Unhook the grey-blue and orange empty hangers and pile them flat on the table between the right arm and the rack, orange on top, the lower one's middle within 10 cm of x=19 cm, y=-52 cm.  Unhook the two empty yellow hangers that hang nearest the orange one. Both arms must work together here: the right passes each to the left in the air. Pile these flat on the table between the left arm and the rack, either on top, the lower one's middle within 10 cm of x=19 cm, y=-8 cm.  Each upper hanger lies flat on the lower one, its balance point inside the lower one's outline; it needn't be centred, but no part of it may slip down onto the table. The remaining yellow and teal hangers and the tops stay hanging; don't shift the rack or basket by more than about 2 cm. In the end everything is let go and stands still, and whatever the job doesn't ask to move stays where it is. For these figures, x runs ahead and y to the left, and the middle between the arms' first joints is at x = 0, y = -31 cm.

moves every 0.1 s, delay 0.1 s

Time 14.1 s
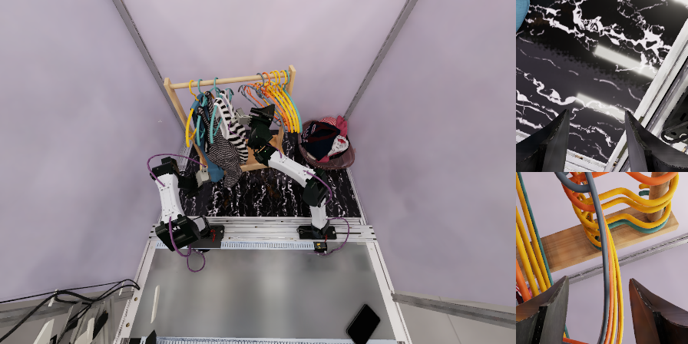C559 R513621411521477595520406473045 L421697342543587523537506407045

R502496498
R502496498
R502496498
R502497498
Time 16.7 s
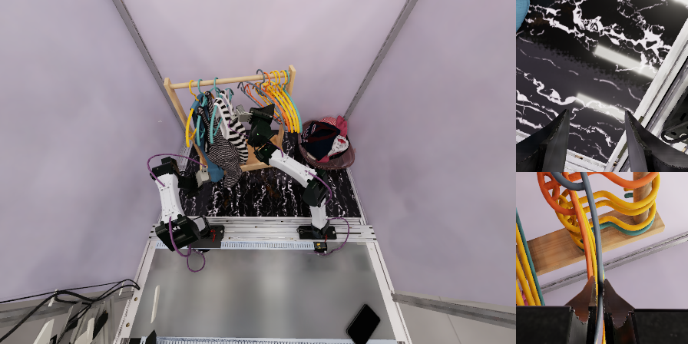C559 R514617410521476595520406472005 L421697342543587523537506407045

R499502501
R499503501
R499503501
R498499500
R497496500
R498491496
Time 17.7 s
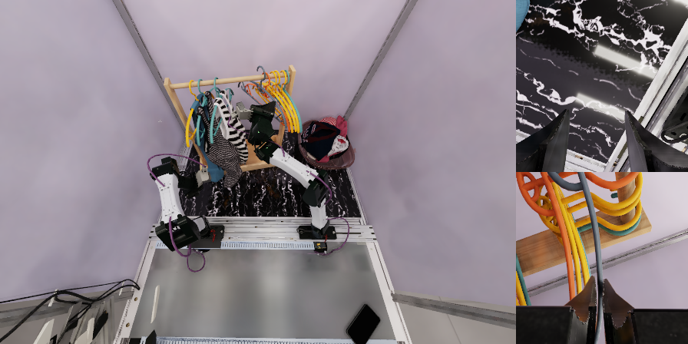C559 R515613409521476595520406472005 L421697342543587523537506407045

R513488471
R519490464496501499496
R520496461495501497496
R518502461492499495496
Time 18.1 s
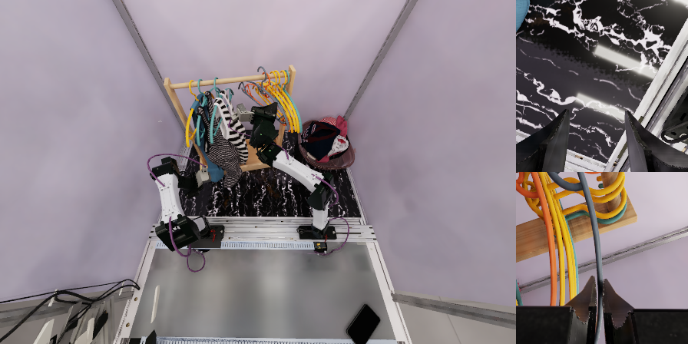C559 R516610403520477595519406473005 L421697342543587523537506407045

R516508463490496492496
R515512467488494491496
R516516470487492491496
R516520473486491492496
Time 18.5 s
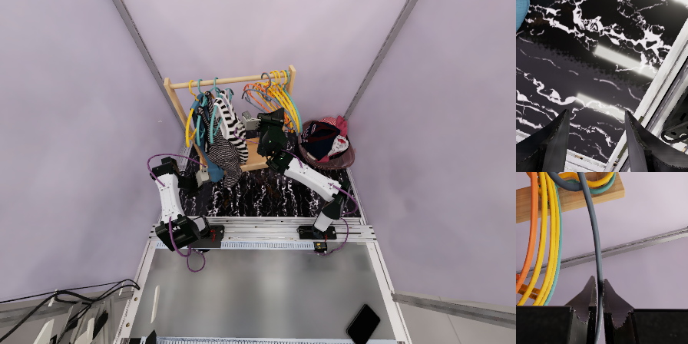C559 R523607390515483597514403481005 L421697342543587523537506407045

R515525476485489492496
R513530479485487492496
R512536480484486491496
R513542481482484492496
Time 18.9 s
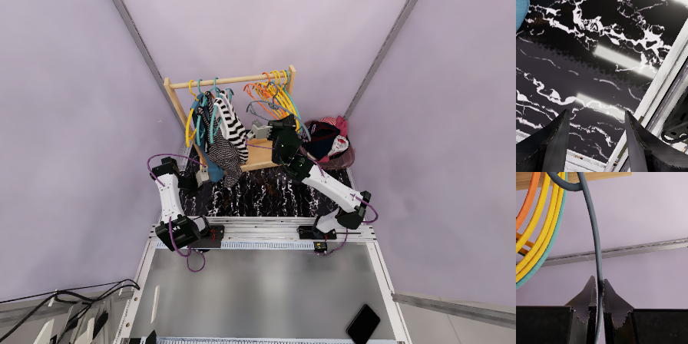C559 R531609381506493600509401492005 L421697342543587523537506407045

R513546481481484492496
R516550482480485494496
R518554483479486494496
R513550489481489495496
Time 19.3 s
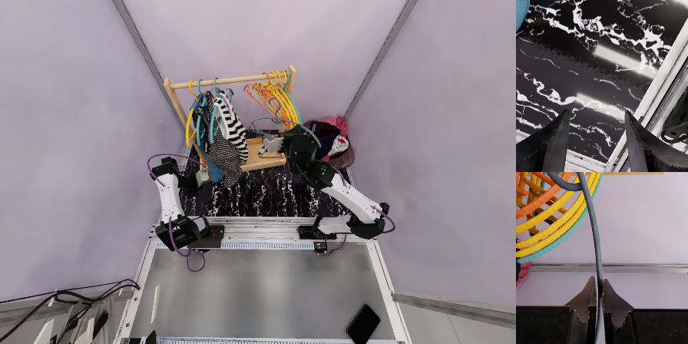C559 R536615375492505600504400506005 L421697342543587523537506407045

R514551488480490496496
R513553487479490498496
R512551487480491498496
R513552483479490500496
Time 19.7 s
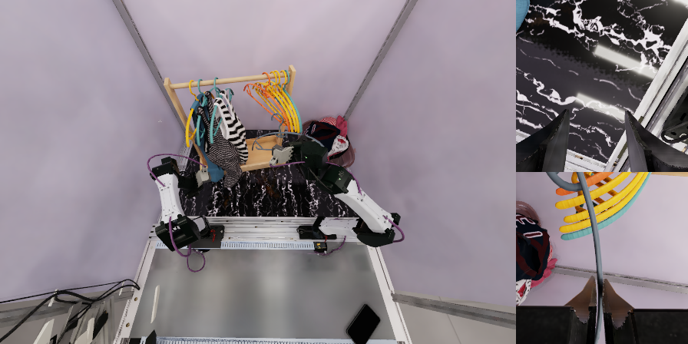C559 R543624370482521596500402522005 L421697342543587523537506407045

R511552480478489501496
R506547484481491501496
R505549483480491501496
R502551482478490502496
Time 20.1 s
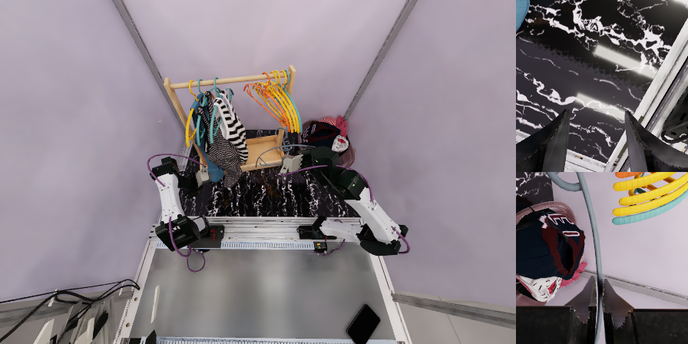C559 R549635363472538588497408539005 L421697342543587523537506407045

R506558483475492502496
R508560483474493503496
R504550488479495502496
R503551490478496502496
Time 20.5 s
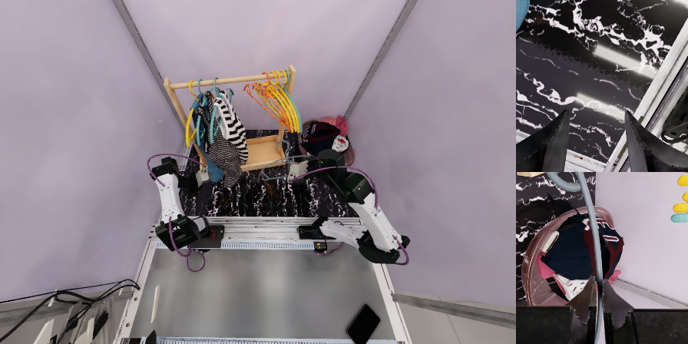C559 R554647359467553578497417556005 L421697342543587523537506407045

R504552493478497503496
R502544495481498502496
R506546496481499502496
R505546496480498502496
